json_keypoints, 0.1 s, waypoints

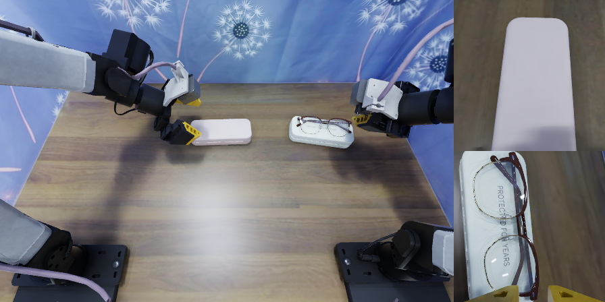R 283 -281 123, 50 39 -77, 86 -23 45, 14. L 309 82 82, 6 -79 -61, -100 -7 0, 90. Camera -14 12 498, 48 -1 -87, -1 -100 0
{"right": {"points": [223.0, -327.7, 215.7, 268.6, -277.2, 115.4, 298.0, -285.1, 130.6]}, "left": {"points": [302.1, 177.3, 154.8, 254.3, 78.0, 82.3, 363.5, 86.2, 81.9]}}

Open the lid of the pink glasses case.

{"right": {"points": [226.9, -320.0, 206.7, 273.5, -270.1, 106.6, 302.6, -278.2, 121.9]}, "left": {"points": [302.9, 172.2, 145.2, 257.7, 73.1, 72.5, 362.3, 81.2, 72.1]}}
